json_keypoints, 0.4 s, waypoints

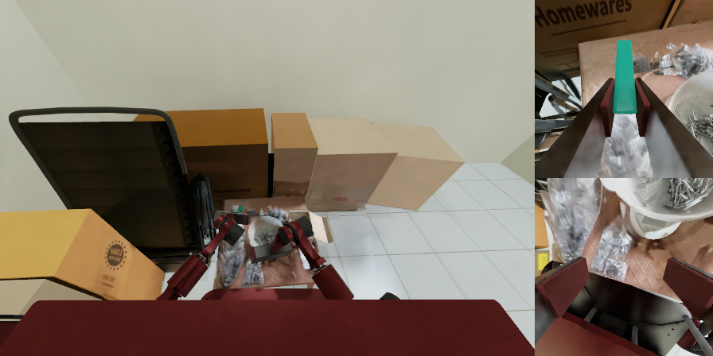R 412 8 125, 11 24 -97, 29 -93 -20, 78. L 631 151 138, 61 -7 -79, -13 -99 -1, 17. Base. Camera 93 0 949, 71 0 -70, 0 -100 0
{"right": {"points": [399.6, -20.9, 240.7, 397.9, 53.3, 134.6, 426.6, -37.9, 115.2]}, "left": {"points": [557.4, 159.5, 232.0, 628.7, 132.8, 137.4, 633.4, 169.1, 137.8]}, "base": [0.0, 0.0, 0.000]}

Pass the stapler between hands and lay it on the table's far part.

{"right": {"points": [373.7, 12.6, 187.8, 379.6, 82.3, 78.7, 384.4, -14.0, 61.4]}, "left": {"points": [603.2, 175.4, 174.7, 678.6, 167.6, 81.0, 677.8, 188.7, 81.0]}, "base": [-0.3, -0.1, 0.000]}
